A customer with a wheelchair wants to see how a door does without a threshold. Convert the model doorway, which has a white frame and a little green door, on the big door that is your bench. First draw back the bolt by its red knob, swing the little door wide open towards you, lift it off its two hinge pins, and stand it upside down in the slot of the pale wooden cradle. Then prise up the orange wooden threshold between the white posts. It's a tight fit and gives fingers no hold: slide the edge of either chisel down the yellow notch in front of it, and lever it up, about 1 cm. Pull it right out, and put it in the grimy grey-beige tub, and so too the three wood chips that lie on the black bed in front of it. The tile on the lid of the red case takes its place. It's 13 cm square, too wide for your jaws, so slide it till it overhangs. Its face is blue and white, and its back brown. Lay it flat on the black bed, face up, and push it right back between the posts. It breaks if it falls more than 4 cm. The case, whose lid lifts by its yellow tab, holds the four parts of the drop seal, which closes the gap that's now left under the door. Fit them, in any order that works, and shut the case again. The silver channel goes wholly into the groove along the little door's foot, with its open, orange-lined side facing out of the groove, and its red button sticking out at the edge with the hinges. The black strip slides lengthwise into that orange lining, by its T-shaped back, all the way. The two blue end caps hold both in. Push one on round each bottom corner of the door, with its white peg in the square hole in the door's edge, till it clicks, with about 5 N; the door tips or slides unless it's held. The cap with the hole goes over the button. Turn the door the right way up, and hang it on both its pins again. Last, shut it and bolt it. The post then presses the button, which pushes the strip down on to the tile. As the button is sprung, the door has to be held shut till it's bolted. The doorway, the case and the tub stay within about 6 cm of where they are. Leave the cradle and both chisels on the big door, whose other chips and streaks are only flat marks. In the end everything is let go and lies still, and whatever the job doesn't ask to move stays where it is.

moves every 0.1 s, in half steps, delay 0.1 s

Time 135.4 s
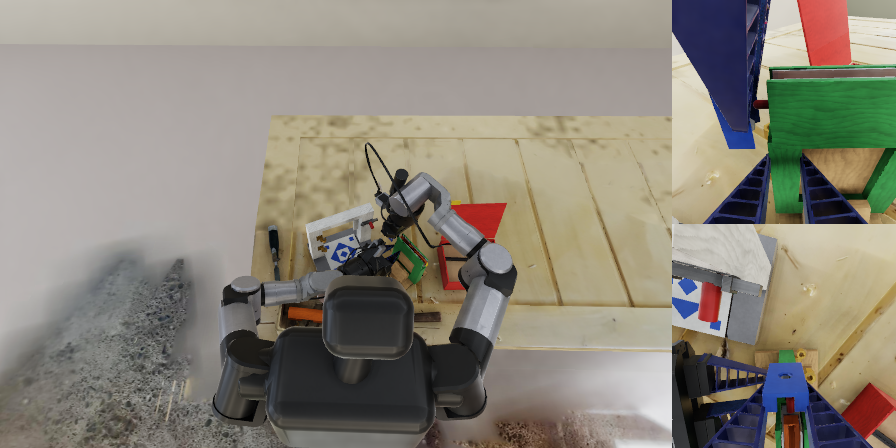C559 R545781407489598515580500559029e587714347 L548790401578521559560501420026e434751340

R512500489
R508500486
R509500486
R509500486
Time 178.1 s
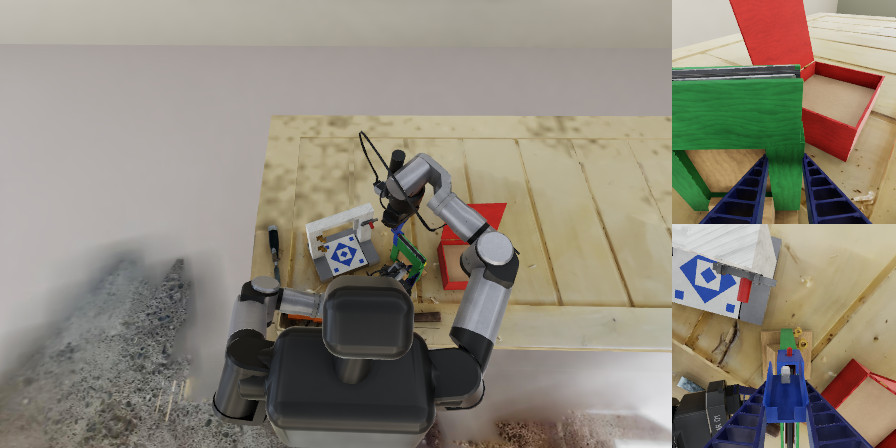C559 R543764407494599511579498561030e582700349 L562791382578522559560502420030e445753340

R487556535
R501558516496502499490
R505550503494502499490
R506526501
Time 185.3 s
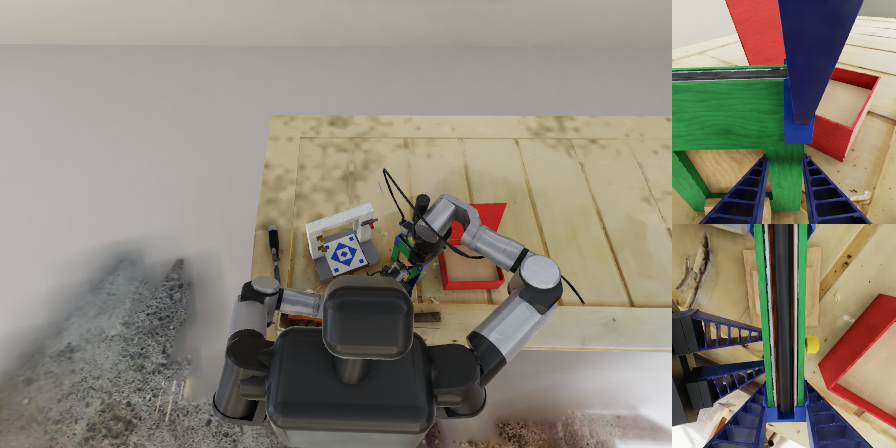C559 R566781379499600503581499559030e607702333 L563791381578521558559501420030e445753340

R504500497 L495502507
L497500505
L499500504
L499502504
L499502504
L498500502
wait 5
R499500504
R495500507
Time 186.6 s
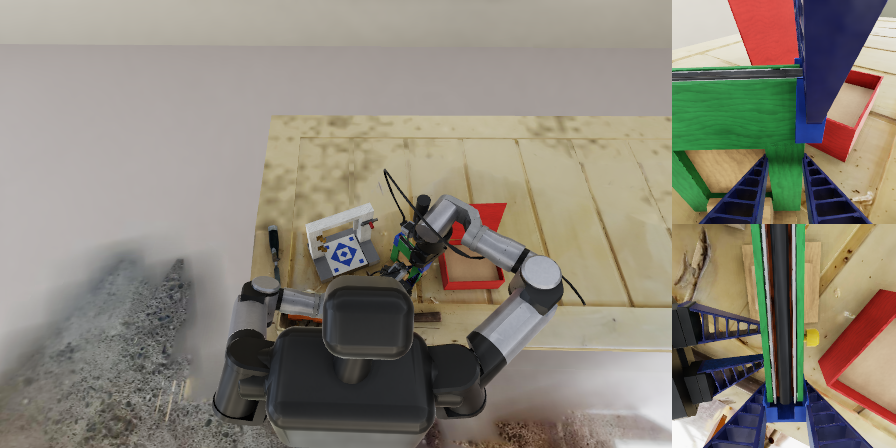C559 R567781379500600503581499559030e607702333 L563791382578521559560502420030e445753340

R494500509
R492498510
R492498512
R492498512
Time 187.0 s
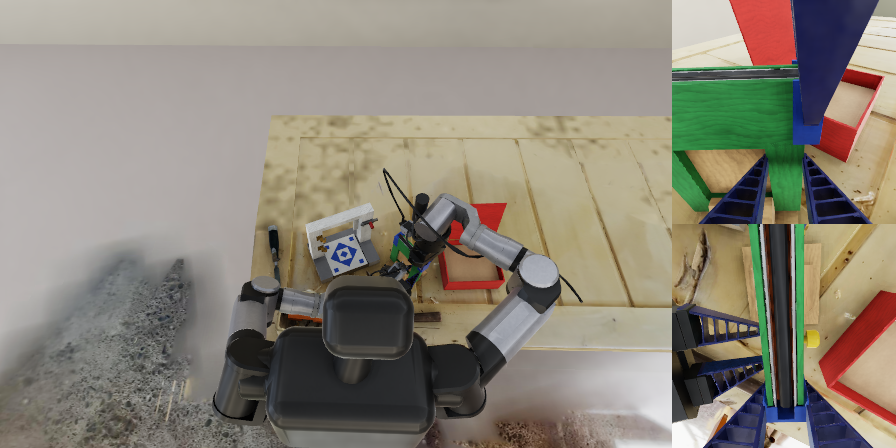C559 R566781379500600502581499559030e606702334 L562791382578522559560502420030e445753340

R491498514505500503490
R489498516505500503490
R487498517505498503490
R489498514505498503490 L504500497
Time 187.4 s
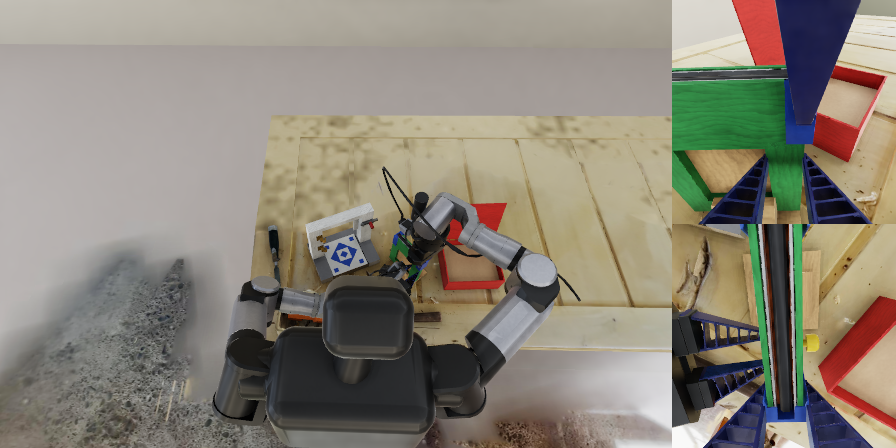C559 R565781381499600503581499559030e606702335 L562791382577522560561502421030e445753340

R489498514505500503490
R492498510
R495498507
R495498507
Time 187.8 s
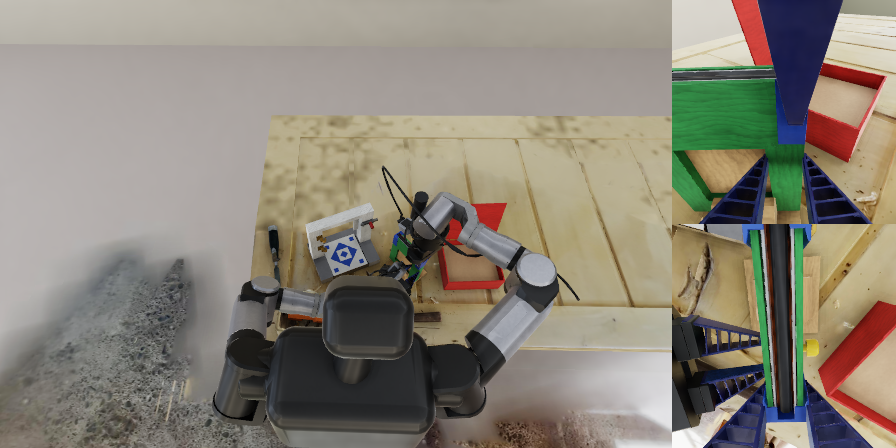C559 R564781382498600504581499559030e605703335 L562791382577521560561502421030e445753340

R495498507
R495498507
R495498505
R495498505
R495498505
R495498505
R495498505
R495498505
R495498505
R493498507
R492498510
R492498510
R492498510
R496498503
R501500496500498500490
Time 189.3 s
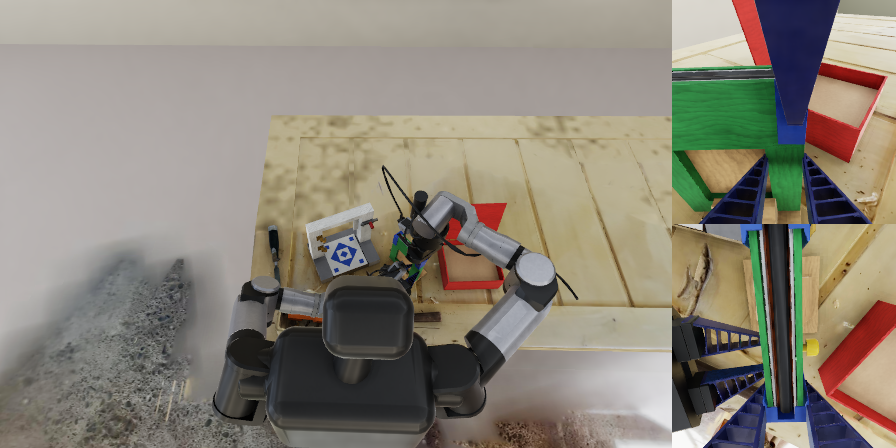C559 R564781382498600504581499559030e605703335 L562791383577521560561502421030e445753340

R504500491498500498490
R508500486495500497490
R504500491
R503500495 L495500505
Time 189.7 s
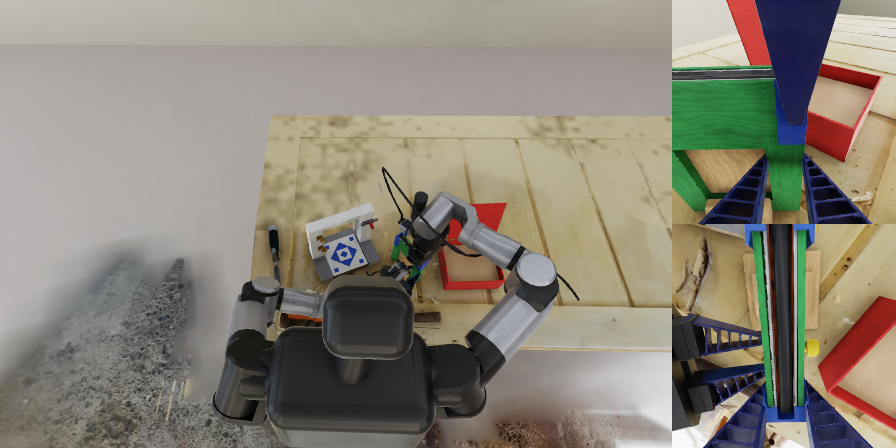C559 R565781381500600502581499559030e606703335 L563791381578522558560501420030e445753340

L493500507
L495500505
L495500507
L495500507
L495500507
L495500507
L493500507
L495500507
L495500507
L495502507
L495502507
R500500500500500500515 L495500507
R500500500500500500515 L495500507
R500500500500500500513 L495500507
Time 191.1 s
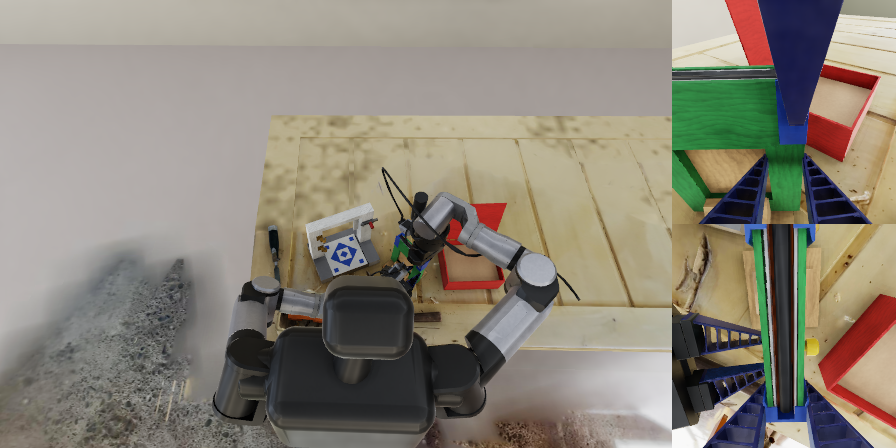C559 R566781380500600502581499559041e606702335 L563791381578522558560501420030e445753340

L495500507
L495500507
L497500505
L498500502
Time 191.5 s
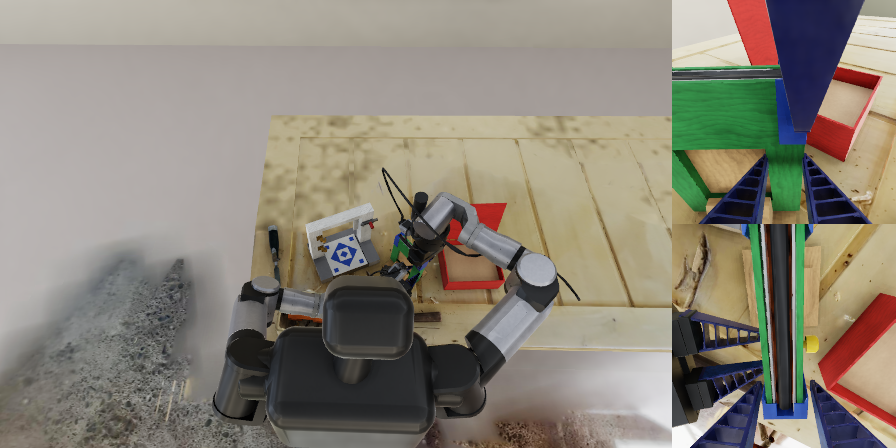C559 R566781380500600502581499559043e606702335 L563791381578522559560501420030e445753340

L498500502500498500515
L498500502500498500515
L500500500500500500513
L500504498
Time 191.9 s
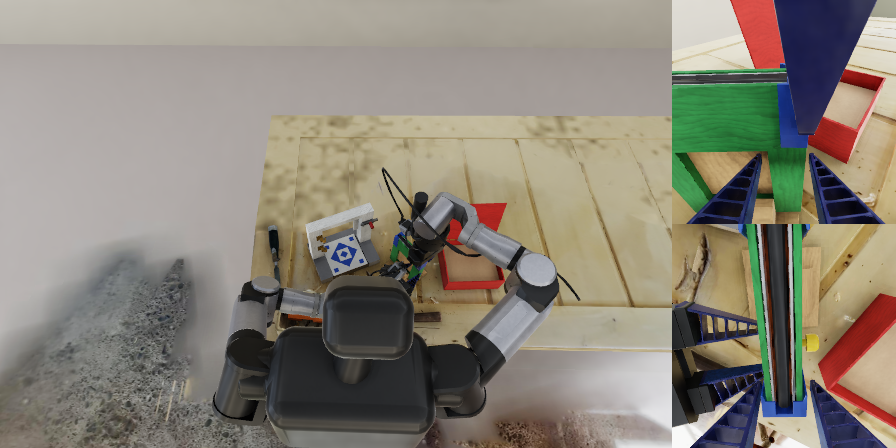C559 R565781380500600502581499559043e606702335 L562791382577521560561502421042e445753340

L500504498
L500504498
L500504498
R500474500 L478498482
R500448500 L457492468
R504442509502508502500 L456494464
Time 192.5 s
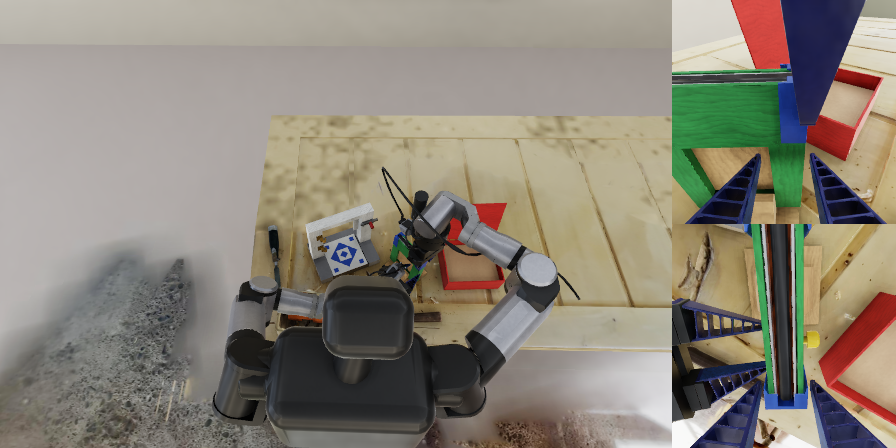C559 R565777380500600502581499559043e606701335 L558789379577521560561502421043e442753340

R507452515502518502500 L465494466
R517464525503538506500 L480498481
R523470536504554509500 L493502493
R534474546504566511500
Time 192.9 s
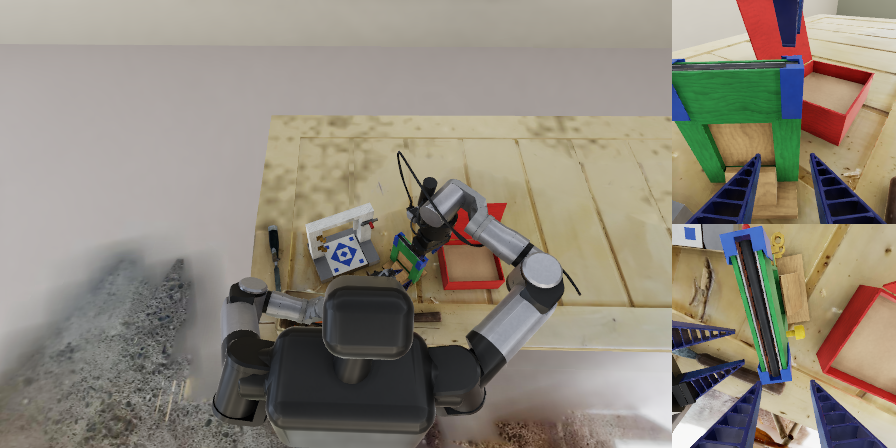C559 R568769384497600504593502537043e606698334 L554788375578521559560502420043e436752339

R534474550504572511500
R537474552506572511500
R535476552507572513500
R535476552507572513500
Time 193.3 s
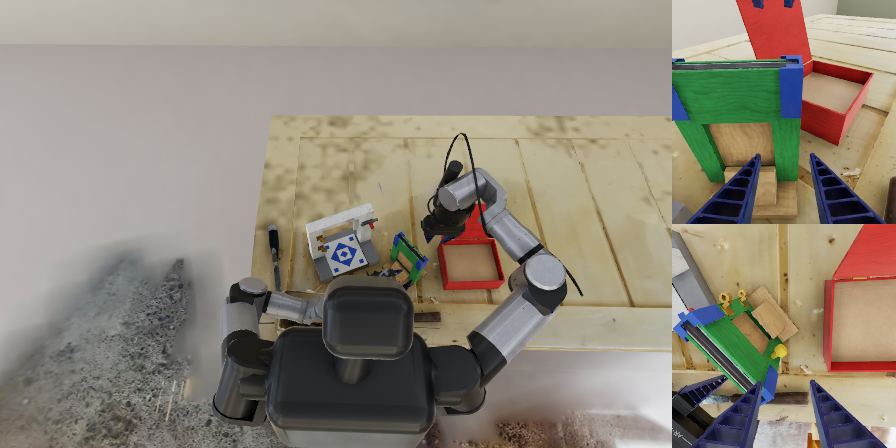C559 R574765394492599510599508493043e606697333 L554789375578521559560502420043e436753339

R537476552504572511500
R537474552504572511500
R535474552507570513500
R534474550507570513500
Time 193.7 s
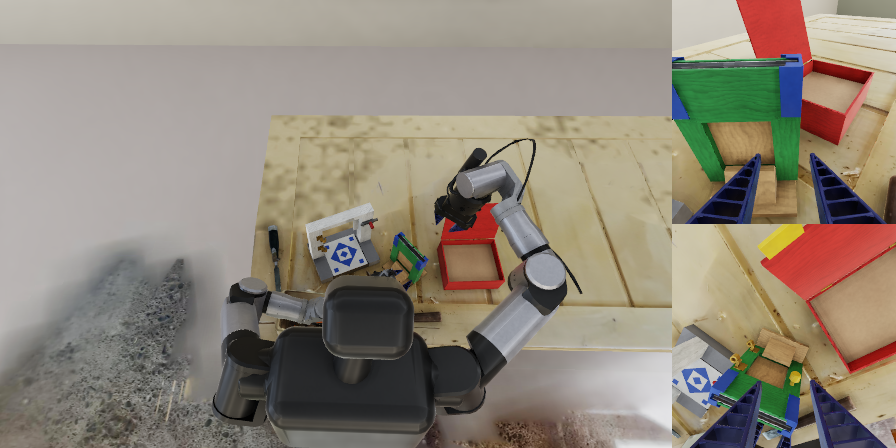C559 R581760404491598518581518444043e606696333 L554789375578521559560502420043e436753339

R536476550504572511500
R534478550504570511500
R535480552504570511500
R532486549504564509500
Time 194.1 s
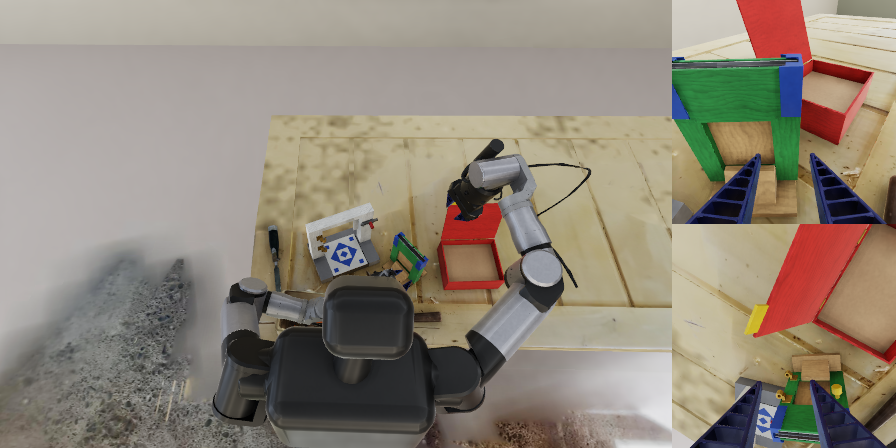C559 R590755416495596526534527410043e603695336 L554789375578521559560502420043e436753339

R527492544504556509500
R522496530503540506500
R517498523501528504500
R507498513500514502500
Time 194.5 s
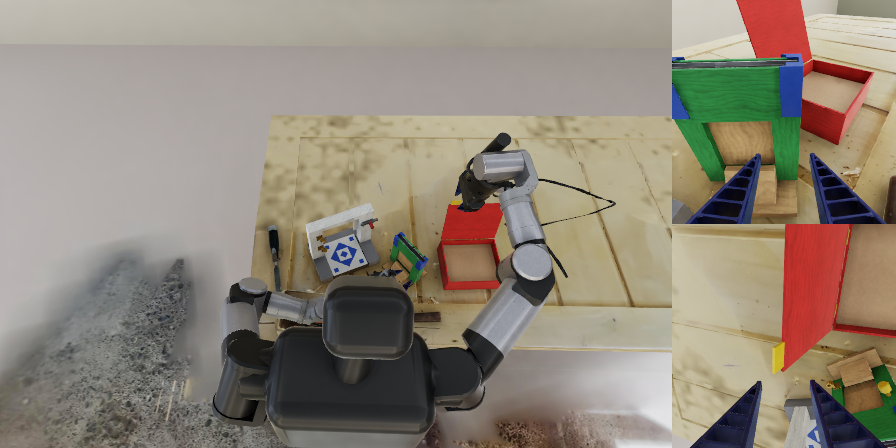C559 R594754423499596529504529404043e599695339 L554789375578521559560502420043e436753339

R503498504
hold
hold
R505516503
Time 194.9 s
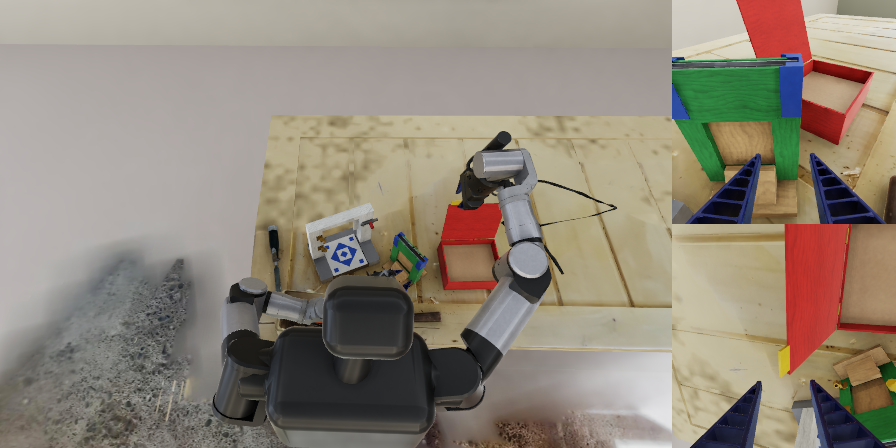C559 R594754423499596529502529404043e598695339 L554789375578521559560502420043e436753339

R508536509502496500500
R505548507500496500484
R502546508498498500484
R500536508498500500490
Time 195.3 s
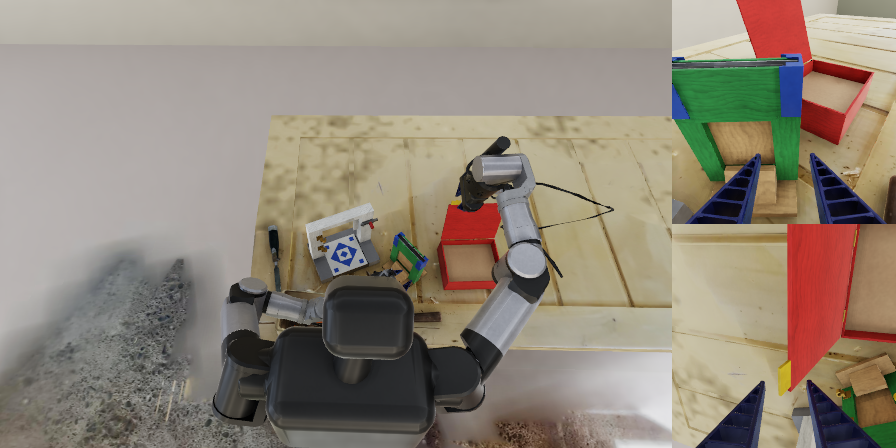C559 R595760426499595531504531405029e599698340 L554789375578521559560502420043e436753339

R501532506
R502514481502488500500
R501502455504476501500
R505494440506470501493
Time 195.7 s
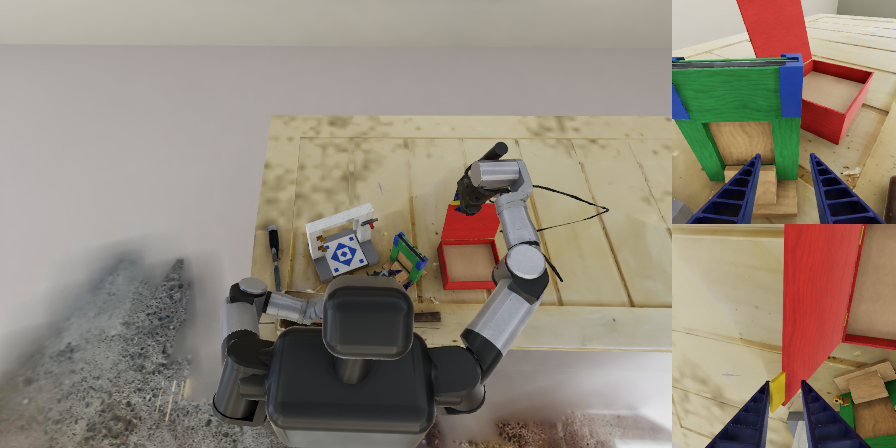C559 R596763422496595532511532406028e603699336 L554789375578521559560502420043e436753339

R499498435506468501493
R501504420506462501500
R501508410509456502500
R497524399509452504505
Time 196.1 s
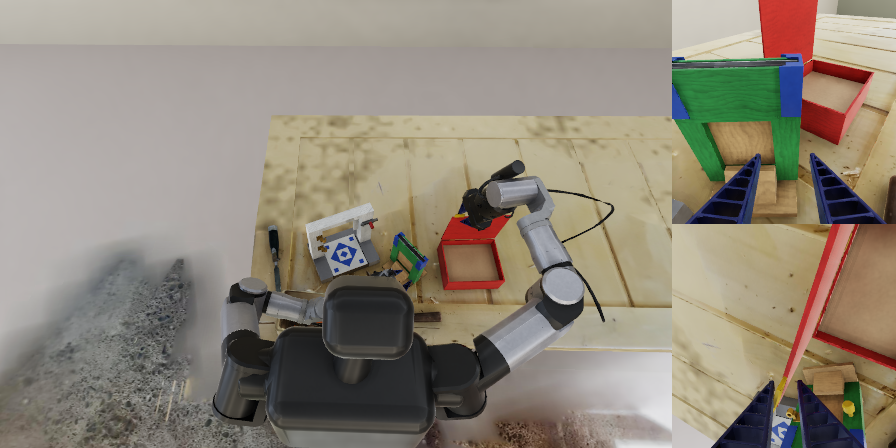C559 R596762410487593535532538413022e615697322 L554789375578521559560502420043e436753339

R495536393509448504505
R493556393507446505508
R495566399507448507505
R495578411506450509507
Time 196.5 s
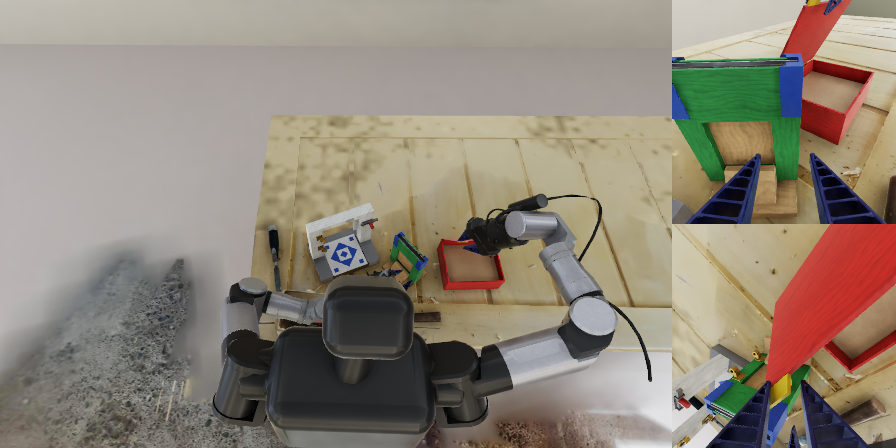C559 R594770390470589535561546435028e623695305 L554789375578521559560502420043e436753339

R499584421503452507505
R500584439503458507500
R501580453502464508500e505552507
R502572467500470508500e503562514
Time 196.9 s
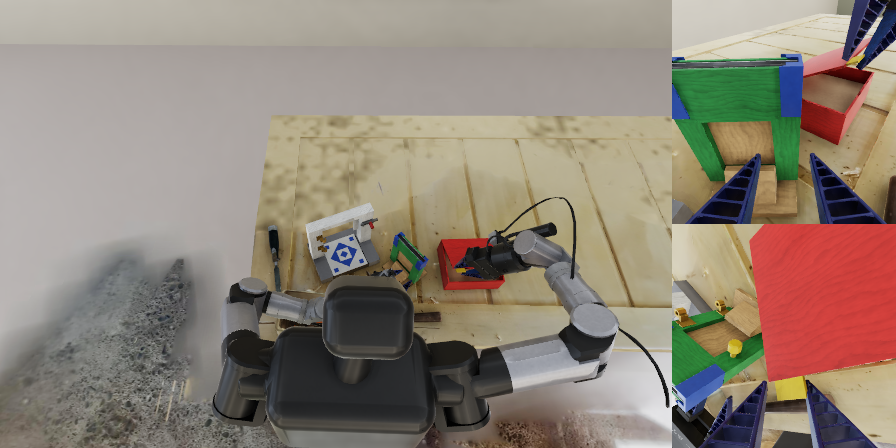C559 R593788374453585524578552465034e625700302 L554789375578521559560502420043e436753339

R500566478502474508500
R500556490501480506500
R501550494501486506500
R500542498501490506500
